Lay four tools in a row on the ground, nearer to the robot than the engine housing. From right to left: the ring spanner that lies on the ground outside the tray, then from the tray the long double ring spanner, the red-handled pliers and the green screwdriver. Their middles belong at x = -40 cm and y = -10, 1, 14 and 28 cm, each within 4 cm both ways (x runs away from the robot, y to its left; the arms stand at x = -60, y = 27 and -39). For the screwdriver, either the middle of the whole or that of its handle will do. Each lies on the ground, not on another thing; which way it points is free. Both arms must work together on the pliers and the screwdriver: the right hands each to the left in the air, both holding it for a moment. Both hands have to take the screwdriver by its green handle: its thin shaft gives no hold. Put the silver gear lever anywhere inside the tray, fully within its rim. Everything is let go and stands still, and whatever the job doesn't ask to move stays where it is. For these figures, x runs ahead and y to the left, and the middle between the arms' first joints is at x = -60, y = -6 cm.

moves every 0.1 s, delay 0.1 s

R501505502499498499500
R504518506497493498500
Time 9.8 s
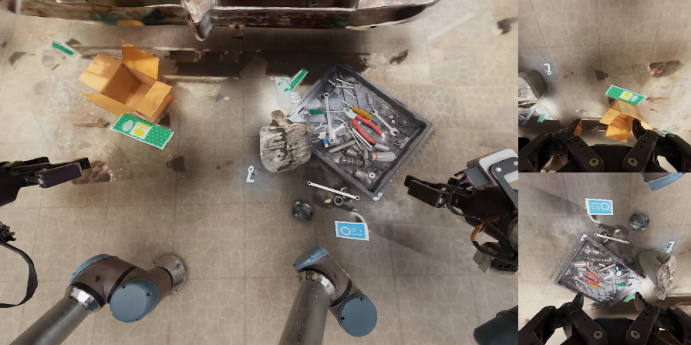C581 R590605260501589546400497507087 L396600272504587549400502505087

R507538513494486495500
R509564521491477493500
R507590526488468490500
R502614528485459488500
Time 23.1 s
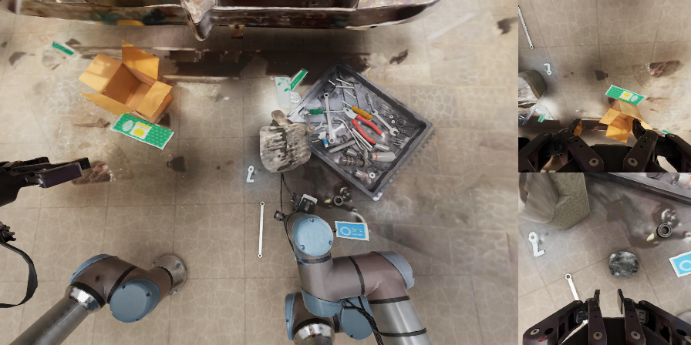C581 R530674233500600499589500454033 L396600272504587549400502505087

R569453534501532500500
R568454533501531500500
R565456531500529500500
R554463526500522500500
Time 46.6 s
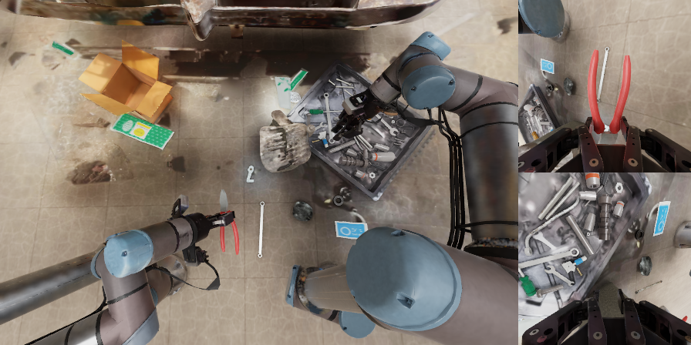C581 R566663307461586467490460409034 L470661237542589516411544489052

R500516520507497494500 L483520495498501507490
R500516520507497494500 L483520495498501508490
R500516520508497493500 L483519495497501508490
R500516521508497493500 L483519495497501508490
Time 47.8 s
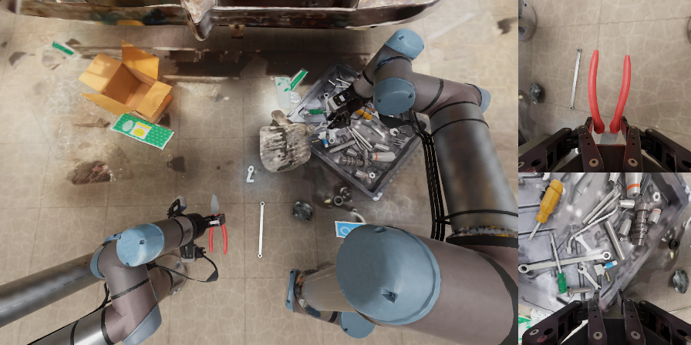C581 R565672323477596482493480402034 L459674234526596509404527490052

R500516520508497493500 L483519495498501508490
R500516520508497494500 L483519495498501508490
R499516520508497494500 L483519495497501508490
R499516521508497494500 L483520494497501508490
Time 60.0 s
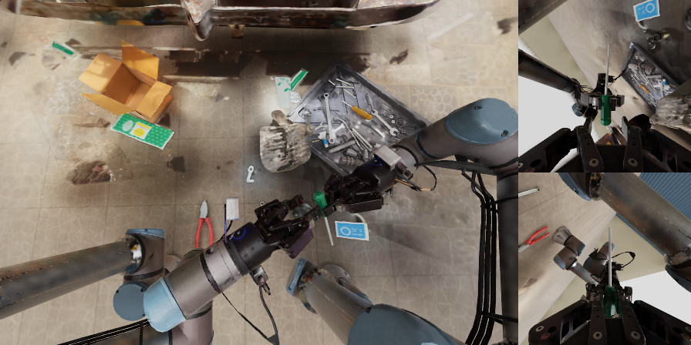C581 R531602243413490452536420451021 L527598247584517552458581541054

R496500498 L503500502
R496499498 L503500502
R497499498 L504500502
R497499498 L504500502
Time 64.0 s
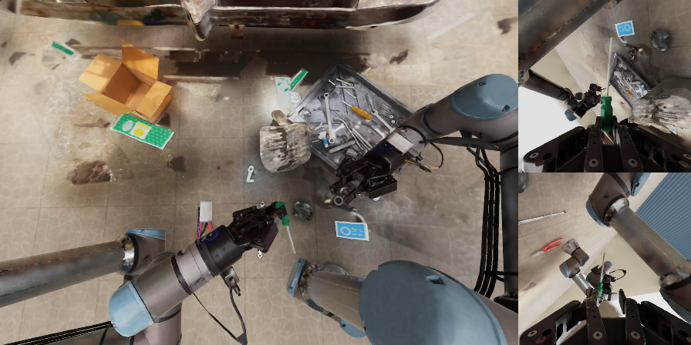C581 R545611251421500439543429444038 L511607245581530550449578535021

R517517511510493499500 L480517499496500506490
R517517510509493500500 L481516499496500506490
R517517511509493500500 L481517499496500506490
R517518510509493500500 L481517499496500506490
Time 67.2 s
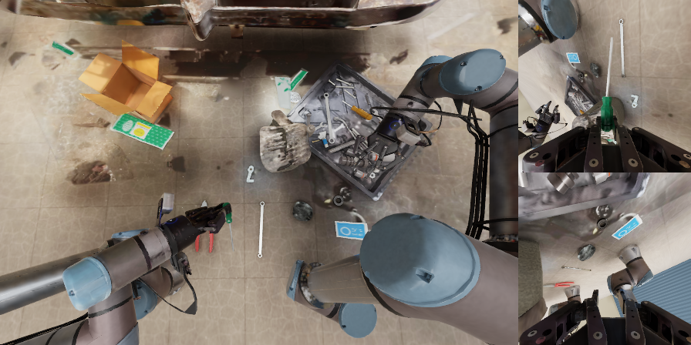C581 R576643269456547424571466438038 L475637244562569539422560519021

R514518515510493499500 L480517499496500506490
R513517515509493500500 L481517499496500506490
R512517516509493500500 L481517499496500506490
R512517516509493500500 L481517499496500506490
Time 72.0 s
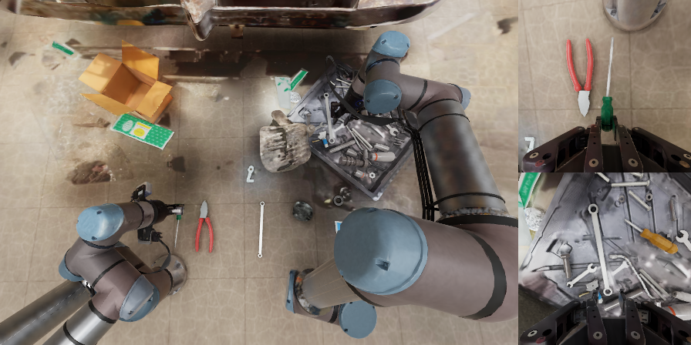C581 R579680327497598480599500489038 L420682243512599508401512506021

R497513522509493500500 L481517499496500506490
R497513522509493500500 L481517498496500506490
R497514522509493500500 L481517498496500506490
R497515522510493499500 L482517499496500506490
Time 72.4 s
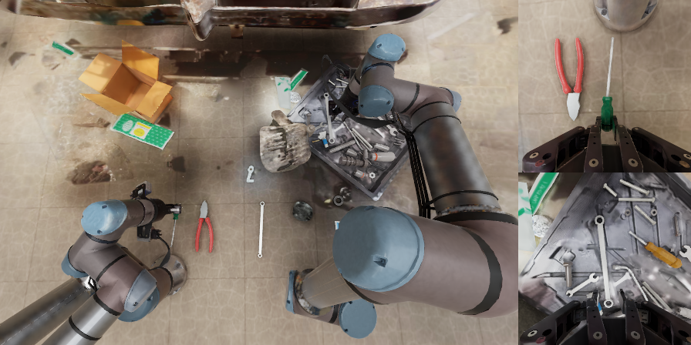C581 R578683332498599488600501495038 L415686243507600505400507505021

R497515521510493499500 L482517499497500506490
R497515521509493499500 L483517499497500505490
R498512516507495500500 L487513499498500504490
R498512514505496500500 L488513499498500503490
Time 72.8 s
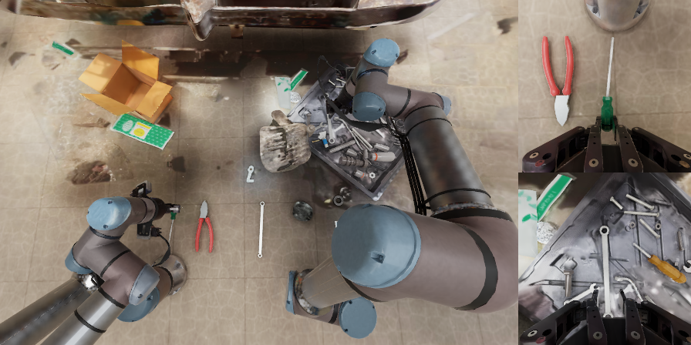C581 R578686337500600495600500501038 L411690243503600502400502505021

R498511513504497500500 L489513499
R499512512503498500500 L489513500
R499512512 L490513500
R499511511 L491512500499500501490
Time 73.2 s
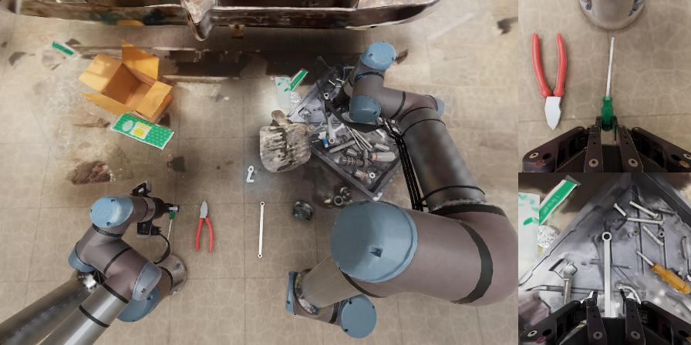C581 R577689340500600498600500503038 L409693243501600501400501505021

R499510511501499500500 L491512500
R499508510 L493510499
R499508509 L494509499
R500508508 L496509499
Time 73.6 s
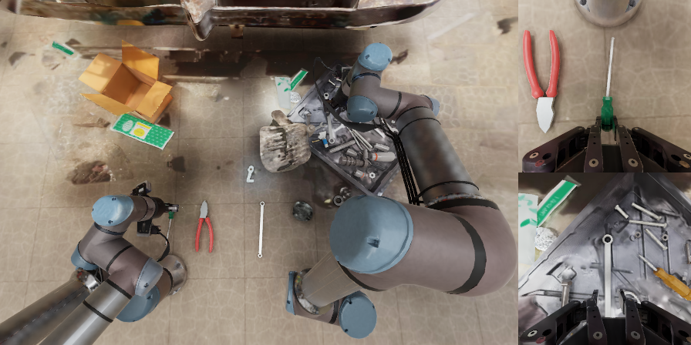C581 R577691342500600499600500504038 L407696243500600500400500505021

R500508507 L497508500
R500507506 L497508500
R500507506 L498508500
R500506505 L498507500
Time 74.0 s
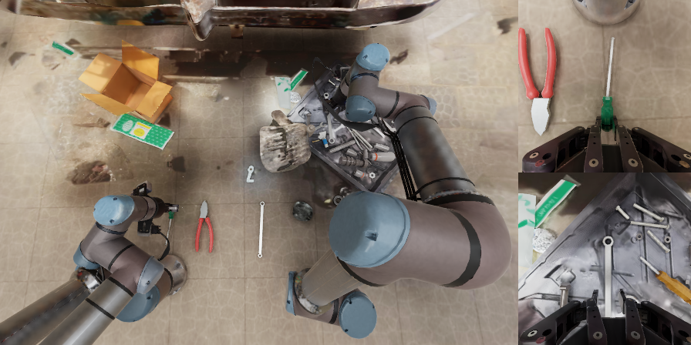C581 R577693343500600499600500504038 L406698243500600500400500505021

R500506505 L498507499
R501505504 L498506499
R501505504 L498505499
R501504504 L499505500
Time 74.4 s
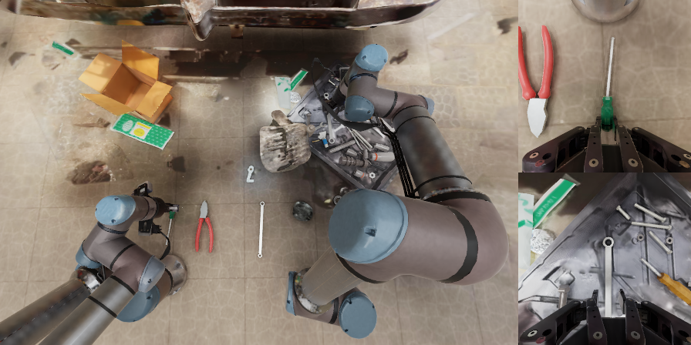C581 R577694344500600499600500504038 L406699243500600500400500505021

R500504504 L499505500
R500504504 L499505500
R500504504 L499505500
R500504504 L499504500
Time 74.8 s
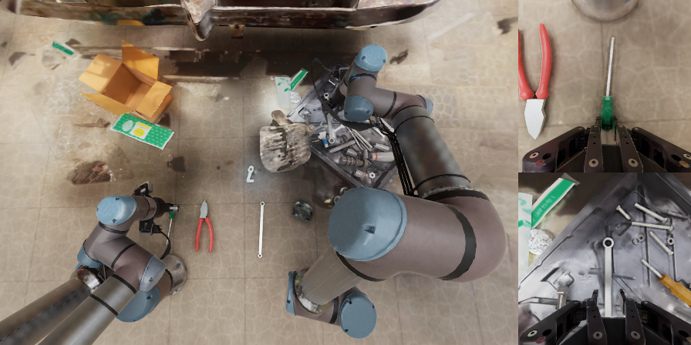C581 R577695344500600499600500504038 L406700243500600500400500505021

R500504504 L498504499
R500504504 L498504499
R501504504 L498504499
R501504503 L499504500
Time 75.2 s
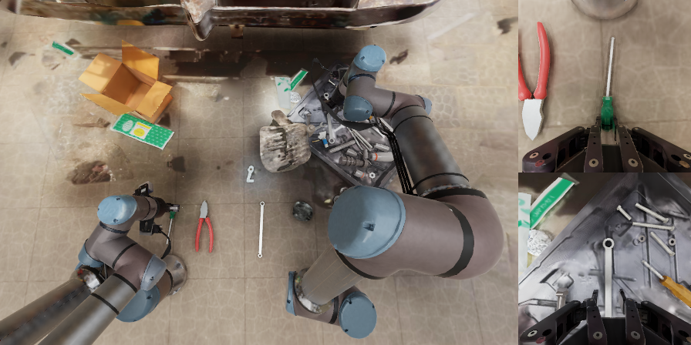C581 R577696345500600499600500504038 L405701243500600500400500505021

R501503503 L499504500
R501503502 L499503500
R500502502
R500501502 L499502499
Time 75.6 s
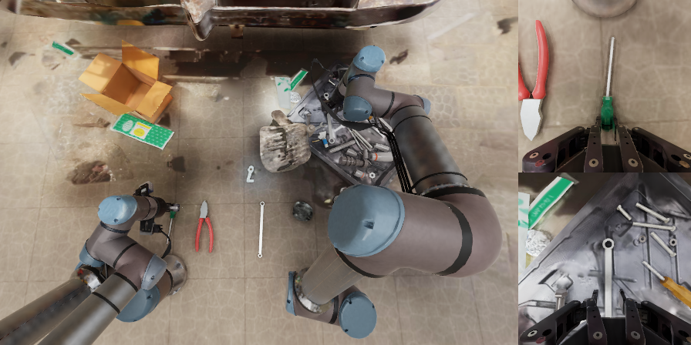C581 R577697345500600499600500504038 L405701243501600501400501505021

R500501502 L499502498
L499501498
L499501498
L499501498
L499501498
L499501498
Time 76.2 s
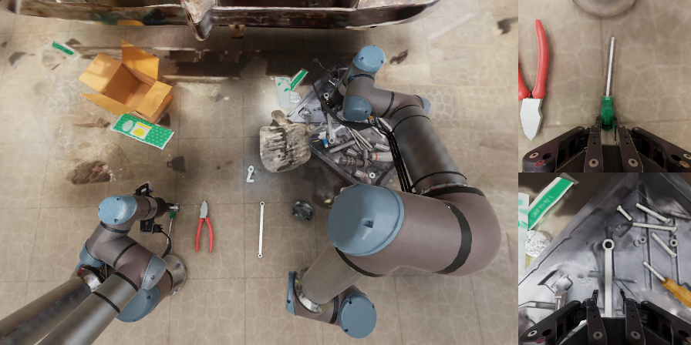C581 R577697346500600499600500504038 L405702244501600501400501505021

L499501498
L499501498
L499501498
R500502500506499500500 L499502498500500501518
R500504501511499501500 L499502498500500501519
R500507500510499501500 L499502498500500501518
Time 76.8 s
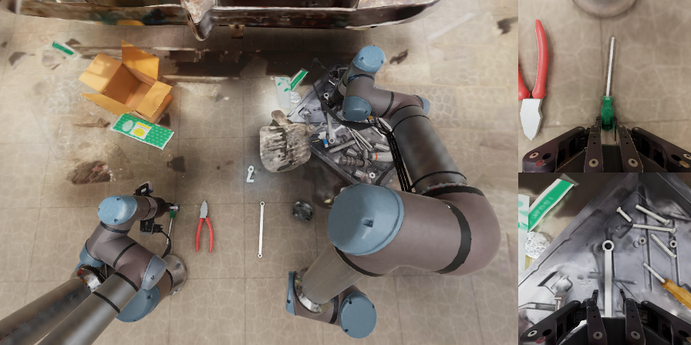C581 R577698346500600501600500504038 L405702243500600501400500505021

R500506500508500500500 L499502498499500501518
R500507500505500500500 L500501499499500500511
R500507499
R500505499501500500461
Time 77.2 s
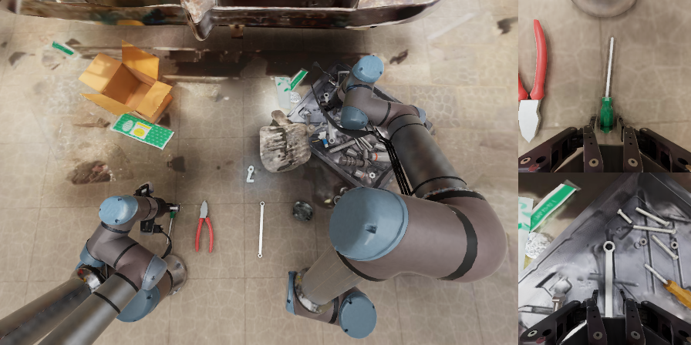C581 R576699346500600508600500504038 L405702243500600500400500505039

R500504499500500500461
R500503499500500500461
R500503499
R500502499500500500476
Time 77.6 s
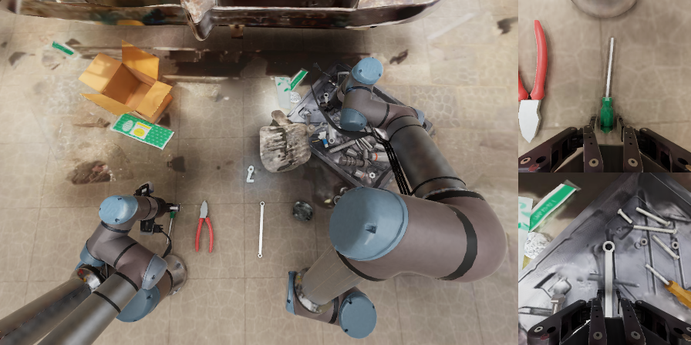C581 R576700346500600509600500504023 L405702243500600500400500505039

R500502499500500500477
R500495498500500500477 L500495500
R500487497499500500477 L500491500
R499473484 L500479500501500500540
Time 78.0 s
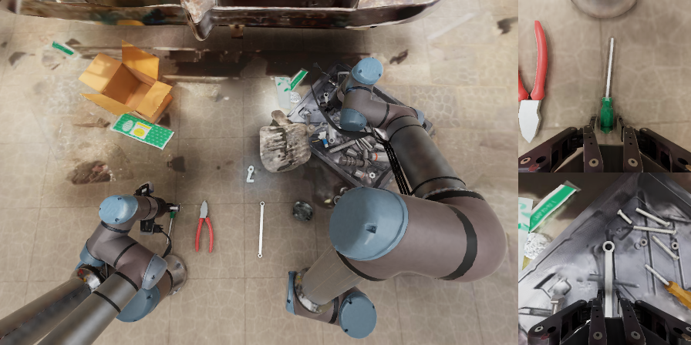C581 R576700346500600509600500504023 L405702243500600500400500505039

R498458472 L500469500501500500540
R497447455 L500458500501500500540
R495443440 L500451500500500500540
R494442429 L500445500500500500531
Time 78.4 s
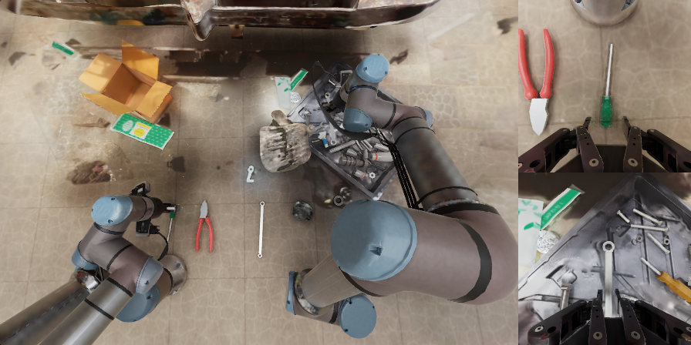C581 R576690339500600508600500504023 L405694243500600500400500505072

R495456442 L499457500500500500515
R495457438 L499455500500500500508
R495458435499501500490 L499454500500500500508
R494454427 L500449500
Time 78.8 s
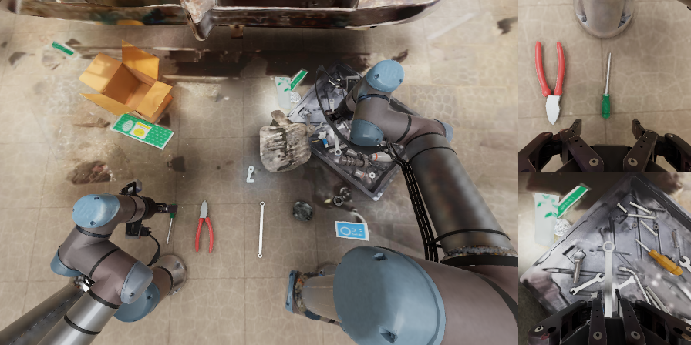C581 R574678324500600508600500504023 L405683243500600500400500505087

R493451421498502500490 L500444500
R494462437 L500456499
R494461435 L500455499
R494460433 L500454499
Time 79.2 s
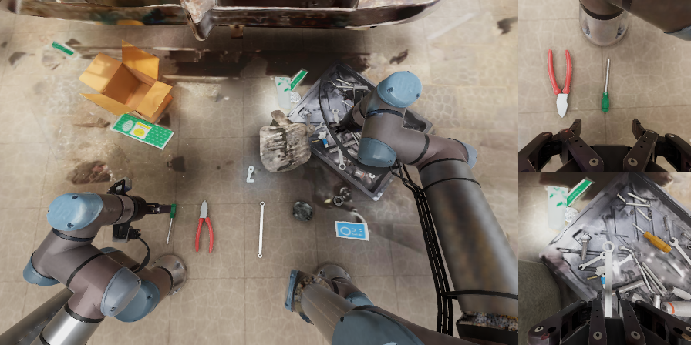C581 R573668308500600507600500503023 L405671243500600500400500505087

R494456426498501500490 L500449500
R492452421 L500445500
R494463437 L500456500
R492461436498501500490 L500455500
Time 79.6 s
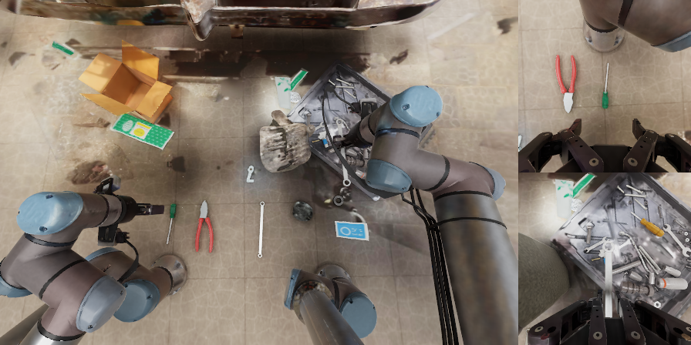C581 R571657291500600506600500502023 L405659243500600500400500505087

R487459436 L500454500
R482453431498501500490 L500449500
R473448430498502500490 L500445500
R477459445 L500456500
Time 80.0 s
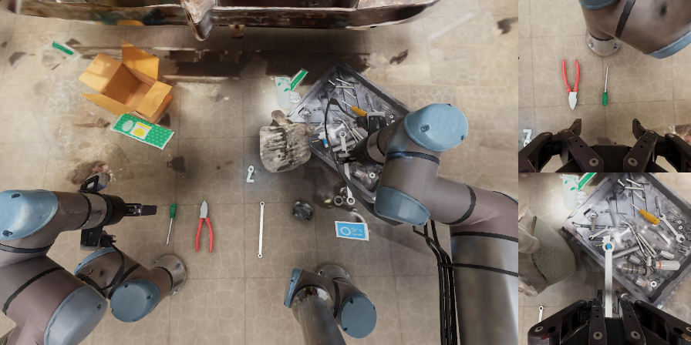C581 R568646276500600504600500501023 L405648243500600500400500505087

R471457447 L500455499
R463455451498501500490 L500454499
R454449451 L500449500
R444445454498501500490 L500445500
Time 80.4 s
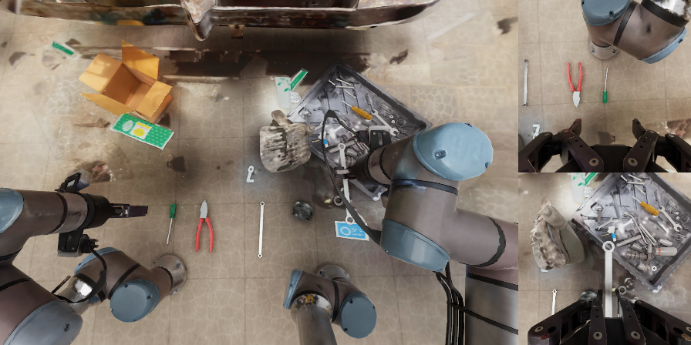C581 R560636264499600503600501500023 L405636243500600500400500505087

R454457466 L500457500
R449456469 L500456500
R443456474498501500490 L500454500
R434453476 L500449500
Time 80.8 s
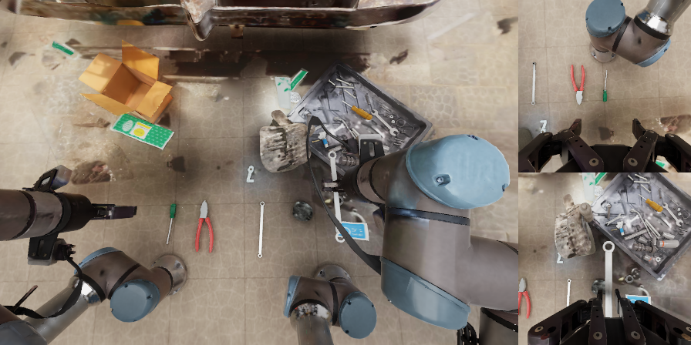C581 R547625255499600502600501499023 L405625243500600500400500505087

R430452479498501499490 L500448500
R429453481 L500448500
R440461484 L500456500
R451468487 L500464500
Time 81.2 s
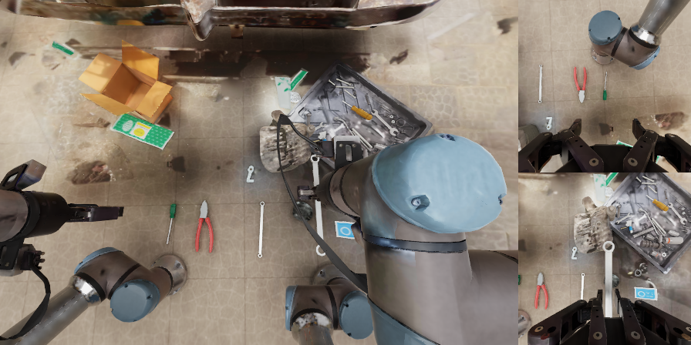C581 R531613251500600500600500499023 L405613243500600500400500505087

R468479491 L500476500
R480487494 L500486500
R490493497 L500493500
R495496498 L500497500
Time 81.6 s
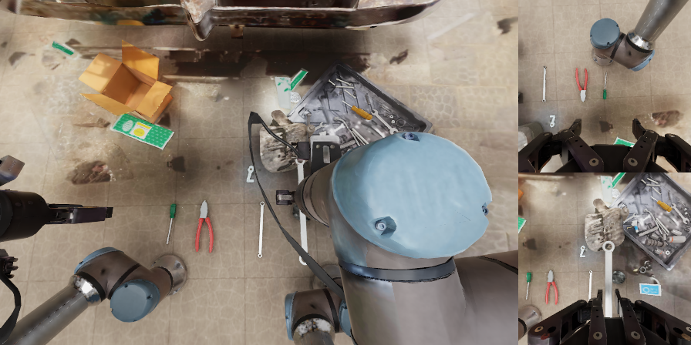C581 R523608249500600500600500499023 L405607243500600500400500505087

R498498499
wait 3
R498503501
R492512505
R483526511501501500490
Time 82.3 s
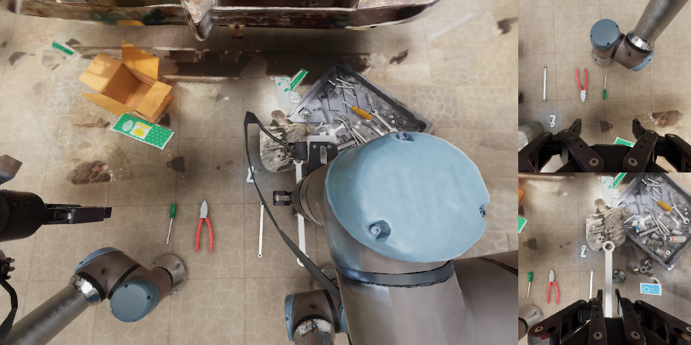C581 R522608249500600500600500499023 L405607243500600500400500505087

R471544517
R458563520
R446580519502501499490
R435596514
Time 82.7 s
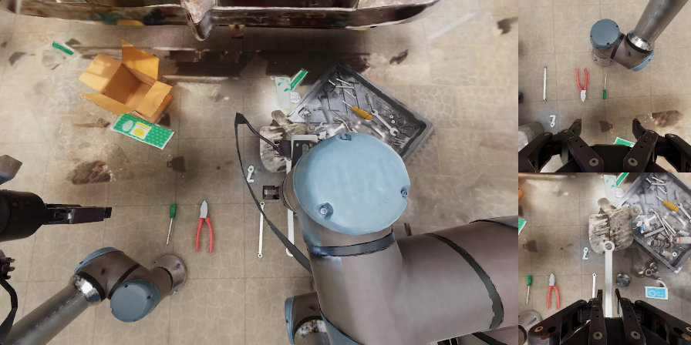C581 R515619253500600501600500498023 L405607243500600500400500505087

R427609505503501499490
R442588500
R440594490
R439599478503501499490
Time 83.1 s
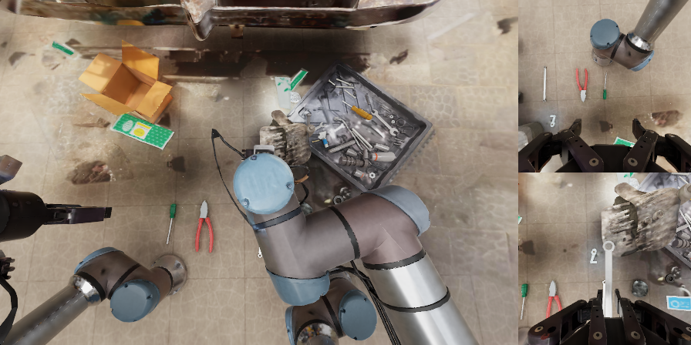C581 R499642255501600503600499497023 L405607243500600500400500505087

R436609465503501500490
R450588469
R453590459
R458588451502501500490
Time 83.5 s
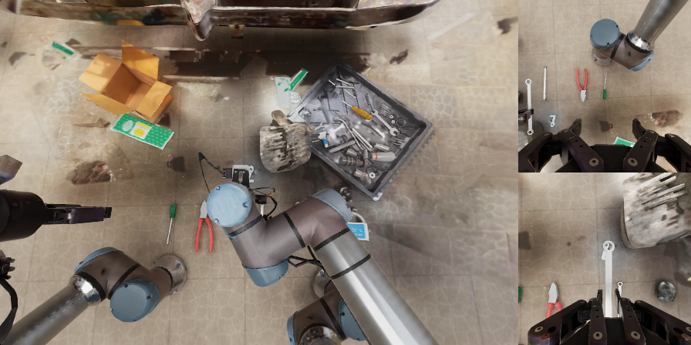C581 R485665249501600505600499496023 L405607243500600500400500505087

R461589443503501500490
R466586439503501501490
R473577440
R481563447
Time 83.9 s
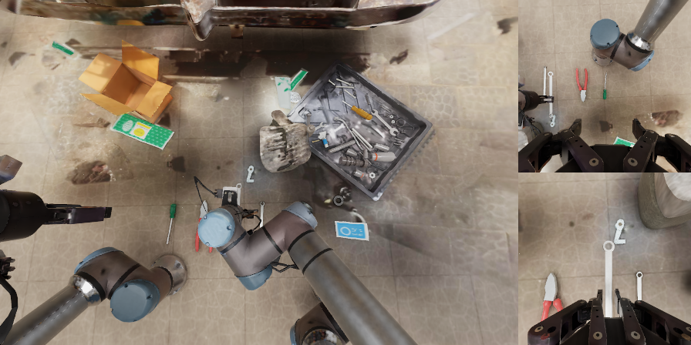C581 R475686236501600507600499496023 L405607243500600500400500505087

R488546459
R494530472
R497518483
R499510491
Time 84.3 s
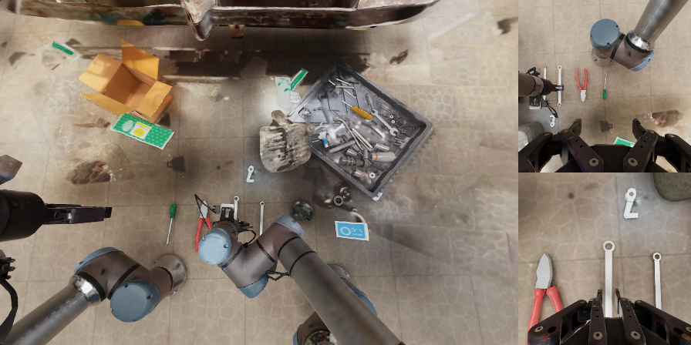C581 R472696227500600508600500495023 L405607243500600500400500505087

R500505495
R501503498
R501502499
hold
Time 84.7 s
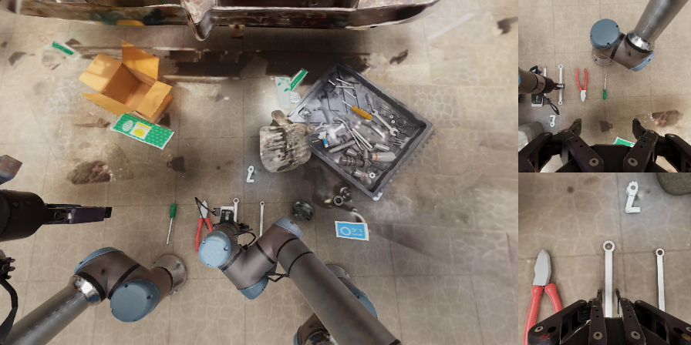C581 R472698226500600508600500495023 L405607243500600500400500505087

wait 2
R501506499
R501512499
R500513499
R500513500
R500510500501501500516
R500507500501501500516
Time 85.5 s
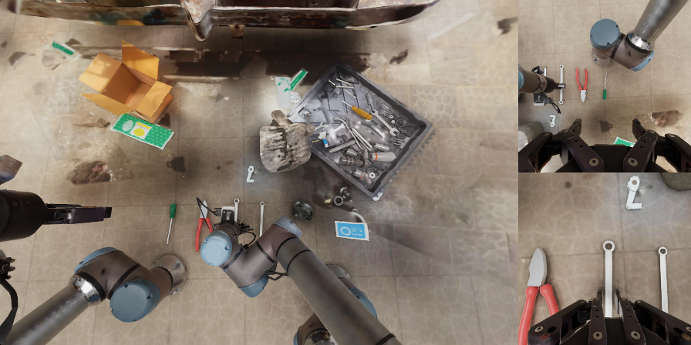C581 R472701226500600508600500495023 L405607243500600500400500505087

R500504500500501500516
R500502500500500500516
R500494500500500500511
R500486501
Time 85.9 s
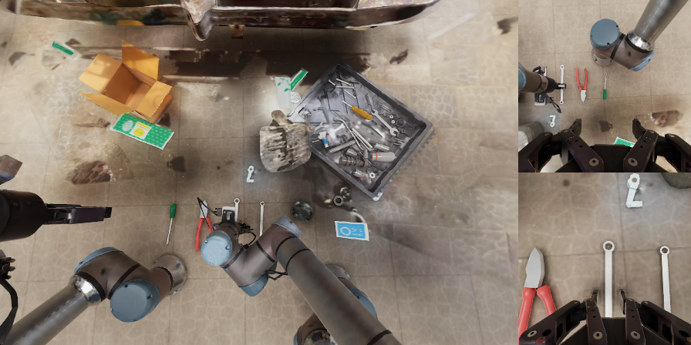C581 R472702226500600509600500495039 L405607243500600500400500505087

R503472513500502500500
R506459526501503500500
R510454541502508499500
R513452552503512498500
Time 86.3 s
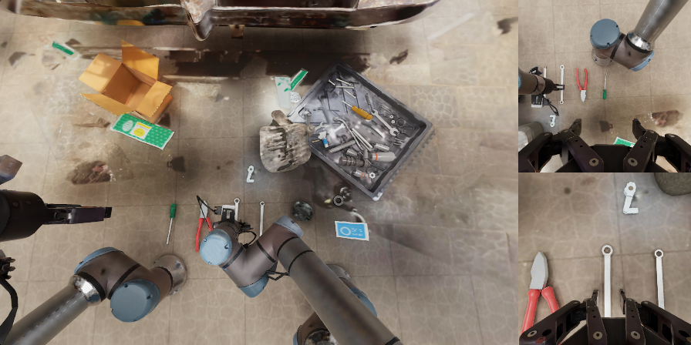C581 R473695229501600509600500493039 L405607243500600500400500505087

R512459550503512498500
R511466544503510498500
R507476530502507499500
R504485519502504500500
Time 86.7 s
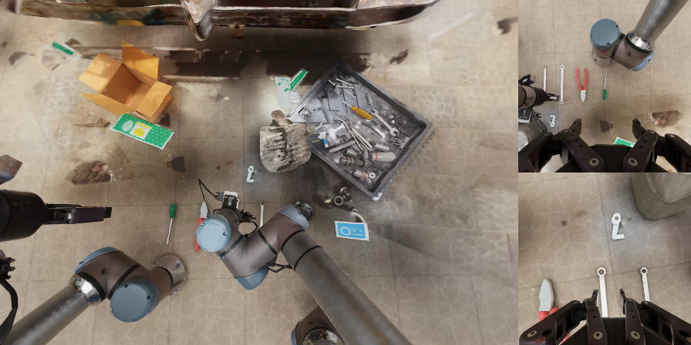C581 R476686240504599511599498484039 L405607243500600500400500505087

R502491511
R501494506
R500496503
R500497502
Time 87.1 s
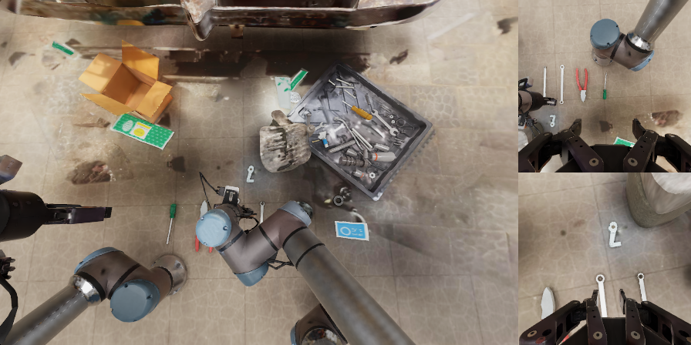C581 R477685243504599511598498482039 L405607243500600500400500505087

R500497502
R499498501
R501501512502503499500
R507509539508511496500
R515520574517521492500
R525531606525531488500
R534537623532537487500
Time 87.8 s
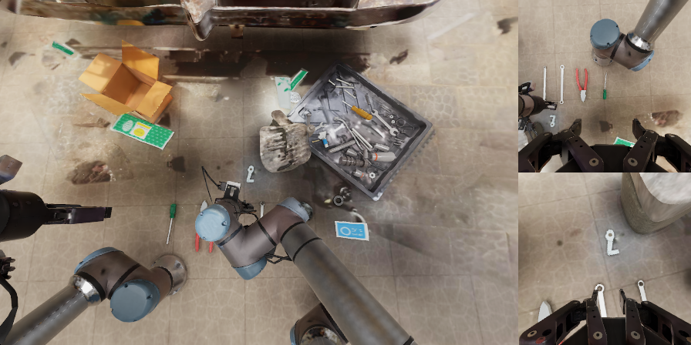C581 R479688254510598519596496471039 L405607243500600500400500505087

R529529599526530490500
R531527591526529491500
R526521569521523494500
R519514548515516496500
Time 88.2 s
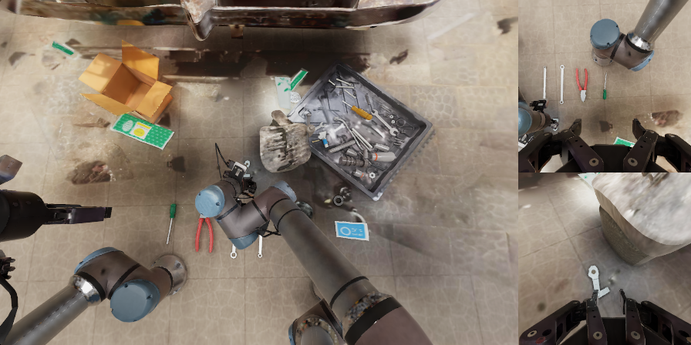C581 R487695278526590536584497446039 L405607243500600500400500505087

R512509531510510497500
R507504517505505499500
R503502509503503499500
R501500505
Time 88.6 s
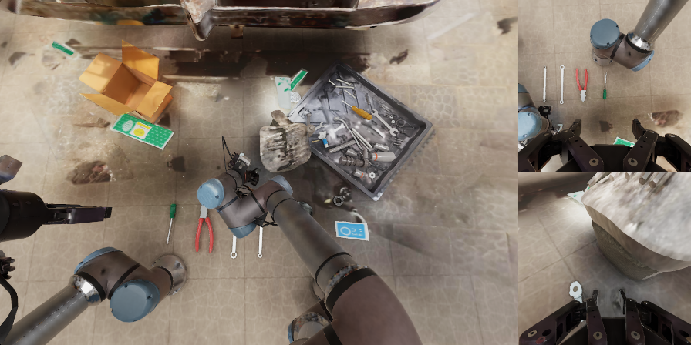C581 R490698285531586540580500440039 L405607243500600500400500505087

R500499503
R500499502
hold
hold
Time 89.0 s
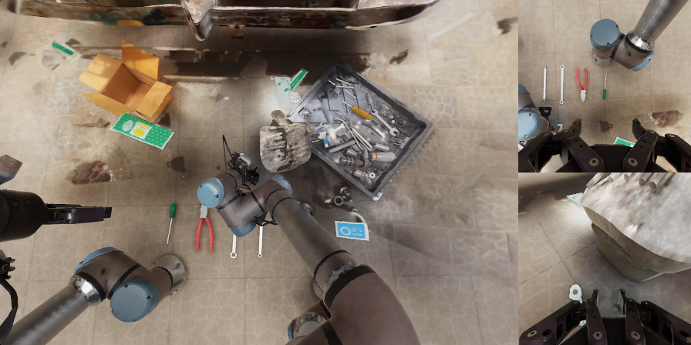C581 R490698286532586541579500439039 L405607243500600500400500505087

hold
R496497504500500500505
R494494508500500500505
R491493511500500500505
R489492514500500500505
R488493515
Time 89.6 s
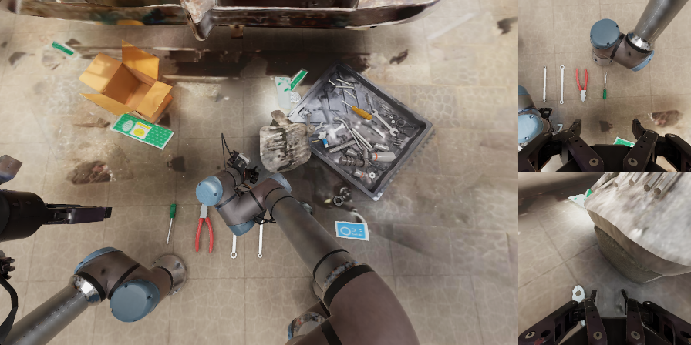C581 R488696288532586541579500439044 L405607243500600500400500505087

R487493516
R487495517501501500500
R487496517
R487498517
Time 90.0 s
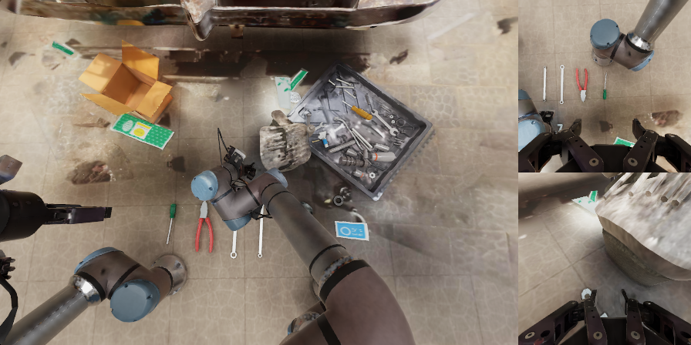C581 R485695292532585541579500439044 L405607243500600500400500505087

R487500517
R487502517
R486503517500500499500
R487505517
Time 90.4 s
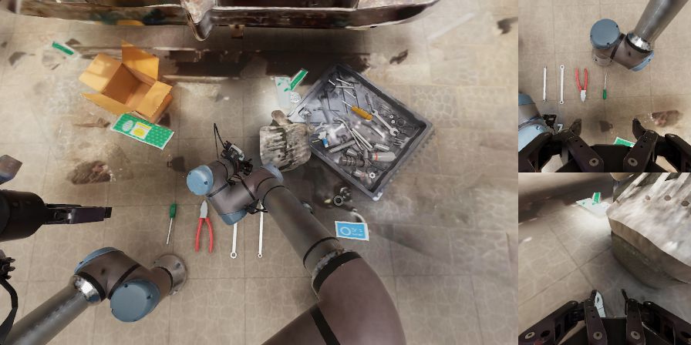C581 R482695296532585541579500438044 L405607243500600500400500505087

R487507516
R490509512
R493511508
R496512505
